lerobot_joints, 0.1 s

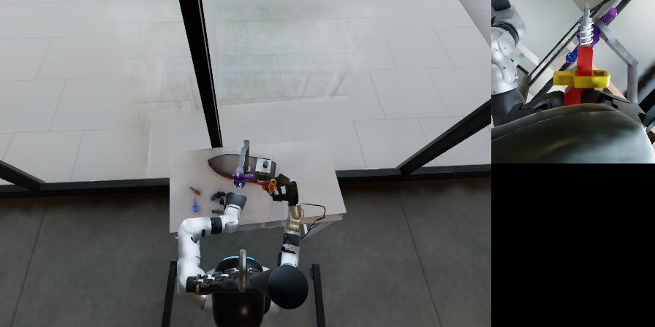R joints -23 -9 -17 14 8 -27 23, 333 -108 243, 8 97 25, 70 -23 68, 16, tips -28 74 131, -23 91 128, -57 44 58. L joints -67 23 -89 5 -9 63 6, 287 3 39, -26 -14 -96, 89 -41 -18, 24, tips 23 62 121, 23 90 125, 50 34 46. Camera 26 -8 1100, 42 -2 -91, -2 -100 1
{"right_j1.pos": -22.7, "right_j2.pos": -8.7, "right_j3.pos": -16.6, "right_j4.pos": 14.0, "right_j5.pos": 8.0, "right_j6.pos": -26.6, "right_j7.pos": 22.6, "right_grip.pos": 17, "right_thumb_x.pos": -28.3, "right_thumb_y.pos": 73.6, "right_thumb_z.pos": 130.5, "right_index_x.pos": -23.2, "right_index_y.pos": 91.3, "right_index_z.pos": 127.8, "right_middle_x.pos": -57.2, "right_middle_y.pos": 43.9, "right_middle_z.pos": 57.7, "left_j1.pos": -67.5, "left_j2.pos": 22.9, "left_j3.pos": -88.7, "left_j4.pos": 4.9, "left_j5.pos": -9.5, "left_j6.pos": 62.8, "left_j7.pos": 5.9, "left_grip.pos": 26, "left_thumb_x.pos": 22.7, "left_thumb_y.pos": 61.9, "left_thumb_z.pos": 121.2, "left_index_x.pos": 22.9, "left_index_y.pos": 89.9, "left_index_z.pos": 125.3, "left_middle_x.pos": 49.7, "left_middle_y.pos": 34.2, "left_middle_z.pos": 46.3}

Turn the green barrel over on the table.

{"right_j1.pos": -22.7, "right_j2.pos": -8.7, "right_j3.pos": -16.6, "right_j4.pos": 14.0, "right_j5.pos": 8.0, "right_j6.pos": -26.6, "right_j7.pos": 22.6, "right_grip.pos": 0, "right_thumb_x.pos": -28.3, "right_thumb_y.pos": 74.0, "right_thumb_z.pos": 130.3, "right_index_x.pos": -23.2, "right_index_y.pos": 91.5, "right_index_z.pos": 127.9, "right_middle_x.pos": -57.2, "right_middle_y.pos": 43.9, "right_middle_z.pos": 57.7, "left_j1.pos": -64.5, "left_j2.pos": 17.9, "left_j3.pos": -81.2, "left_j4.pos": 7.2, "left_j5.pos": -11.3, "left_j6.pos": 74.8, "left_j7.pos": 10.0, "left_grip.pos": 0, "left_thumb_x.pos": 22.7, "left_thumb_y.pos": 61.9, "left_thumb_z.pos": 121.2, "left_index_x.pos": 22.8, "left_index_y.pos": 89.9, "left_index_z.pos": 125.3, "left_middle_x.pos": 49.7, "left_middle_y.pos": 34.2, "left_middle_z.pos": 46.3}
